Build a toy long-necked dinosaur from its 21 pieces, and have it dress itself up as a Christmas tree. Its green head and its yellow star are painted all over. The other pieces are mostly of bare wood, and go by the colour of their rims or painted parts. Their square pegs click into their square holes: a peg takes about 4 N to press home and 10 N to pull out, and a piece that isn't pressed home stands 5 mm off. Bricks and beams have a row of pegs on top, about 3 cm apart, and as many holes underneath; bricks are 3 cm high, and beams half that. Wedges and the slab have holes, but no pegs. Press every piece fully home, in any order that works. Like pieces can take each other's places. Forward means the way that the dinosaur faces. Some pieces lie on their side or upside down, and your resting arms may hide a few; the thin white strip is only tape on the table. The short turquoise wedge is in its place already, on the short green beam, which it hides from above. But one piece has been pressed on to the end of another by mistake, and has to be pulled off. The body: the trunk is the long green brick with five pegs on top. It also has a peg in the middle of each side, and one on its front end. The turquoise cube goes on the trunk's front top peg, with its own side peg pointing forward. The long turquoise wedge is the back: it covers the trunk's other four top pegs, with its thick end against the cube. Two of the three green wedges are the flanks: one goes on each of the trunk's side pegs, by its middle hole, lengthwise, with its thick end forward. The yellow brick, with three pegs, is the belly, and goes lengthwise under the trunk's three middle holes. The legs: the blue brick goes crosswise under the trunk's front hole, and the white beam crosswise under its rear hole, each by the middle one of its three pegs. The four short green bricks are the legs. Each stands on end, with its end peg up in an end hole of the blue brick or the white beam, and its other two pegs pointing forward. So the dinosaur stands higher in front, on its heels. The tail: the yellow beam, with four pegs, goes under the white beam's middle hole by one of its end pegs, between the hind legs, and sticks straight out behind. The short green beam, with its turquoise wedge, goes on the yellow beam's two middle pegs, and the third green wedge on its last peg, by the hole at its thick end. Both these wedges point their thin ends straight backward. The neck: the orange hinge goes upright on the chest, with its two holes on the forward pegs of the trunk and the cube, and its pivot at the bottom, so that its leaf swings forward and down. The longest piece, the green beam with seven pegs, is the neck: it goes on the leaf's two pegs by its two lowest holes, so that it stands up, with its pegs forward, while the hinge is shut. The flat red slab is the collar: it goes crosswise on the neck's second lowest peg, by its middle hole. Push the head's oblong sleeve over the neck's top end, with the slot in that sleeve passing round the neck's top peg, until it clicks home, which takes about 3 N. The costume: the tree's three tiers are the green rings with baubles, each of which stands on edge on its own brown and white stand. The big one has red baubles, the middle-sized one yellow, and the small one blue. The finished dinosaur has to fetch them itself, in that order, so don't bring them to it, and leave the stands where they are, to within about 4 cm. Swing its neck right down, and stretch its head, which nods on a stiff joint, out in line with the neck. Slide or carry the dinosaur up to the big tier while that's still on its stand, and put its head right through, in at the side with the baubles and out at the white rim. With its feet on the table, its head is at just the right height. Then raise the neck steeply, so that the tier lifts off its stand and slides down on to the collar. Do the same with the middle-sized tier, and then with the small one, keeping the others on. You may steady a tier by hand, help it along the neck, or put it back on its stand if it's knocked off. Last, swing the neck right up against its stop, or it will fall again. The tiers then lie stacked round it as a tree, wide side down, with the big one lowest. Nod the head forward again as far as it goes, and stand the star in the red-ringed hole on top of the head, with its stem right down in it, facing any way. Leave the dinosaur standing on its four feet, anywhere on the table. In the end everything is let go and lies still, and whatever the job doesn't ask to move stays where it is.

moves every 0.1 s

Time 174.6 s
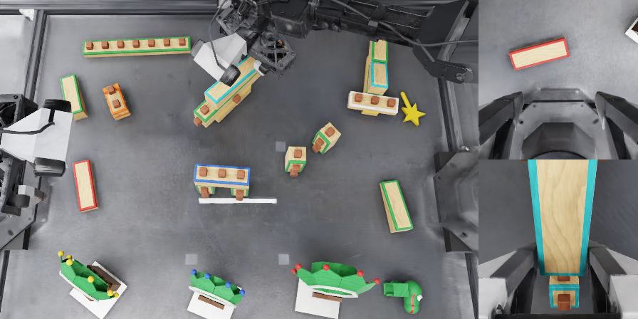C573 R507688353502600500427502568031 L430650291513599499498499400056

R499499500500500500470
R500500500500500500470
R499485500
R498470500
R496450502
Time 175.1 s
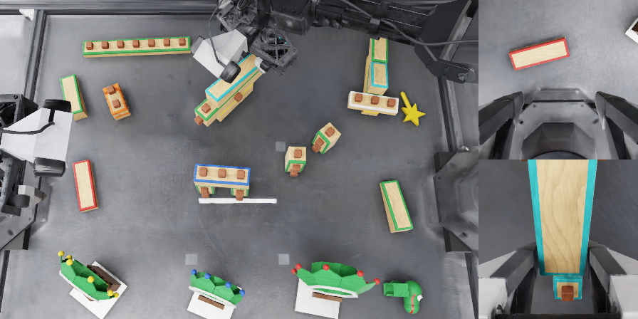C573 R508683353504600499427504568031 L430650291513599499498499400056

R494438503
R499440502501499502490
R503445501500498502490
R517454502500494502490
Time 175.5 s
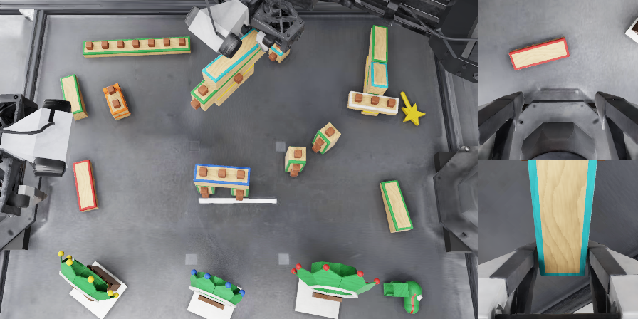C573 R508665353503600499425503566031 L430650291513599499498499400056

R529459502500491502490
R549469502500488502490
R563479500500486501490
R569489494500485501490
